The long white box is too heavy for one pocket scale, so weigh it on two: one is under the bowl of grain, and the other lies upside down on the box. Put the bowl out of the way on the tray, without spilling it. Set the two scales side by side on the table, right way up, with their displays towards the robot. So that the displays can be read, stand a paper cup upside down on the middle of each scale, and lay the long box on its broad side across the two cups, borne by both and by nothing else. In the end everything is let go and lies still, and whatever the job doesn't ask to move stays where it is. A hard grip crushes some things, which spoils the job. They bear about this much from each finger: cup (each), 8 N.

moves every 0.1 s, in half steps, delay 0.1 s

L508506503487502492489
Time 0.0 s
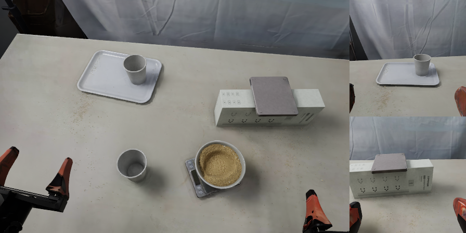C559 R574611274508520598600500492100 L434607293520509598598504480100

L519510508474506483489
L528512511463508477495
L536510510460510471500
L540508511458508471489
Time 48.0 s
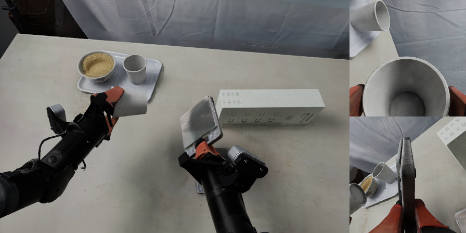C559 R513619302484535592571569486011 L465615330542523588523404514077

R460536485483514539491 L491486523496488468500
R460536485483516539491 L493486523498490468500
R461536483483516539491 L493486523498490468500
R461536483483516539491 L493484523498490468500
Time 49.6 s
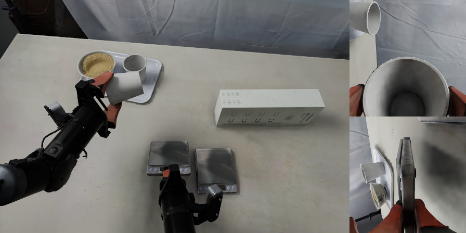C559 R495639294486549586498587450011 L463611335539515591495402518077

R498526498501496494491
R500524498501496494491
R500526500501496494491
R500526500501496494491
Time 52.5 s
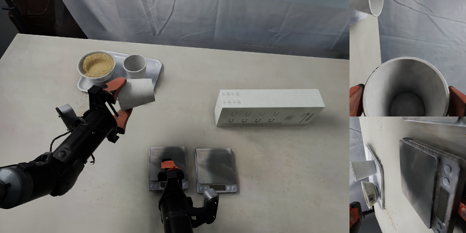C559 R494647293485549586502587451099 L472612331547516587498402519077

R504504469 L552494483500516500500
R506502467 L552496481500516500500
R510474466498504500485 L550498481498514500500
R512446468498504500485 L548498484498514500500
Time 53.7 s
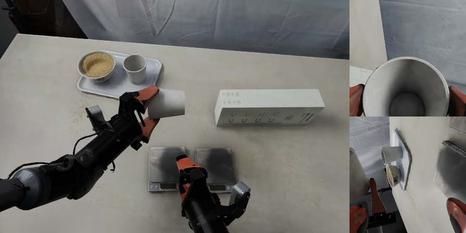C559 R504627292465535587504593464085 L489611325562516577501402519077

R539456533510480513500 L537498487500510500500
R539454535509482511500 L537498487500510500500
R539454533511484509500 L537494487500510500500
R536456532509486507500 L535494487500510500500
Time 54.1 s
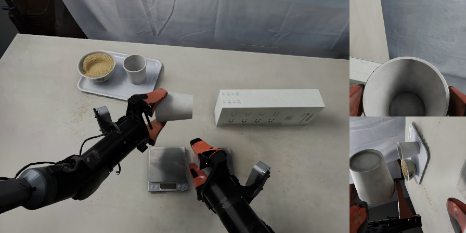C559 R510619298456527586501596471085 L493612323565516575502402519077

R525472519504490503500 L527496488500508500500
R522480515504492501500 L525498489498508500500
R522484515504494498500 L525498489498506500500
R522484517504496498500 L525498491498506500500
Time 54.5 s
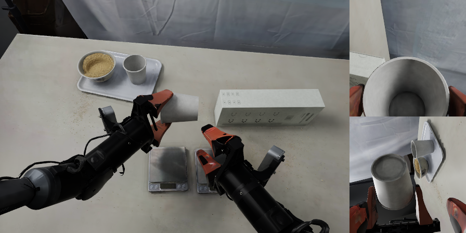C559 R515613303451520585499597476085 L496611322567516573503402519077

R520486514 L523498491500506500500
R516488512502498498500 L517498494
R514488512502498500500 L515498494
R511488511 L515496494500504500500
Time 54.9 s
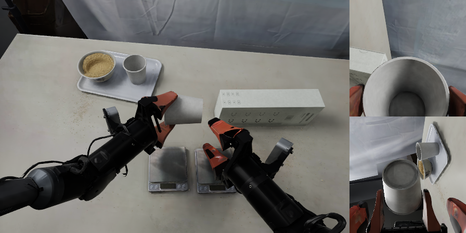C559 R518610305449518584500598479085 L498612321568517571503402520077

R511486511502498500500 L517494494
R512486513 L517494494
R509488511502498500500 L515496494500504500500
R507490509 L512498496
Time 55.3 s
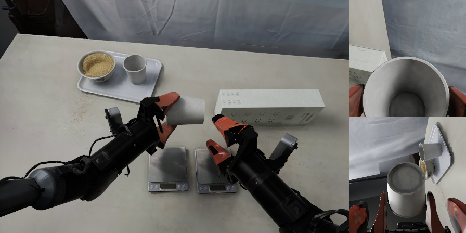C559 R519609306448517584501598480085 L499611321569516571503402519077

R505494505 L512498496
R503494506 L512498496
R503494506 L510496497
R503494506 L508498497
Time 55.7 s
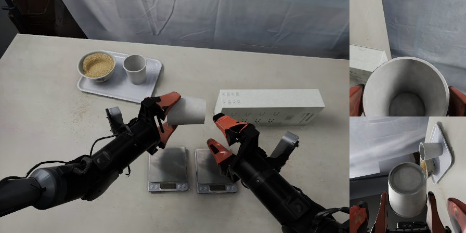C559 R520609307447517583501598481085 L500611321569516571503402519077

R502494504 L506498497
L504498498
L504500498
hold
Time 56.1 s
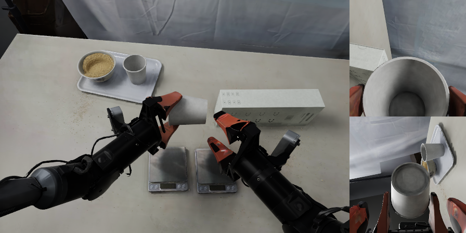C559 R520608307448517584501598481085 L500611321569517570504402520077

hold
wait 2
R488508520
R479512537498502502500
R480514535
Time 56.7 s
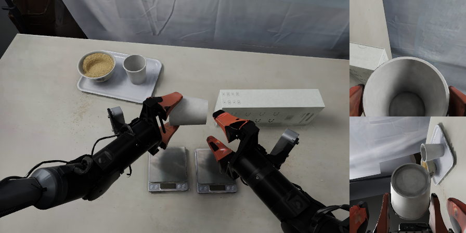C559 R518609309448518583501598480085 L501611320569517570504402520077

R482510535
R482508533
R482506531
R489504522
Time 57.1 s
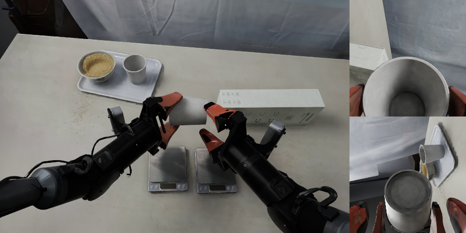C559 R516610314448518583501598479085 L501611320569517570504402520077

R490504519
R490504517
R490504519
R492504517
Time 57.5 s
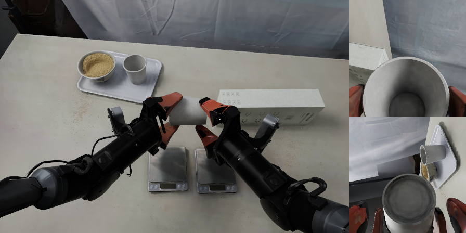C559 R514611317448518584501598479085 L501611320569517570504402520077

R492504515
R494504515
R494504513
R497504508502502502473
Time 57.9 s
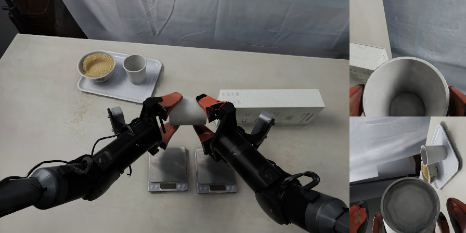C559 R512611319448518584500598479085 L501611320569517570504402520077

R499504506502502502473
R499502504502500502487
R498502502
hold
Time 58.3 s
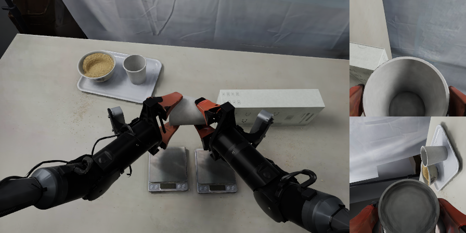C559 R512611320448518584500598479059 L501611320569517570503402520077

hold
hold
hold
hold
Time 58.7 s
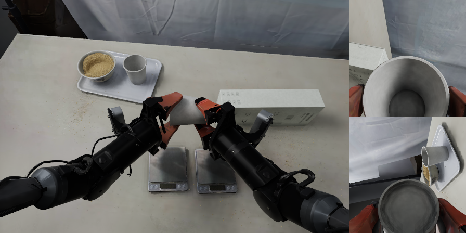C559 R512611320448517584500598480059 L501611320569517570503402520077

hold
hold
L500500500500502500518
L498498500500500500518
